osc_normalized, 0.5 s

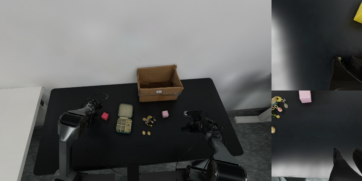R 240 -340 150, 30 2 -96, 5 -100 0, 26. L 374 272 14, 1 35 -94, 99 -16 -4, 23. Camera -80 -5 1050, 55 -4 -83, -5 -100 1

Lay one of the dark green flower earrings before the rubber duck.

[0.000, 0.000, 0.000, 0.000, 0.000, 0.000, 0.49, 0.011, -0.007, -0.003, 0.000, 0.002, 0.000, 0.54]
